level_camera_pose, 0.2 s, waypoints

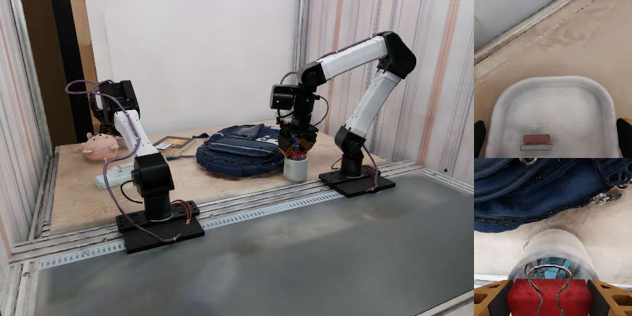R 181 371 1009, -10 98 15, 89 2 45, 51. L -471 417 1342, 12 70 71, 97 8 -24, 92. Camera 457, 0 36 93, 100 0 0
R545593502490598515589502545051 L382604585512570571597508476092

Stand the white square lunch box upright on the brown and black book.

R547593503494599515589498546063 L382604585512570571597508476071
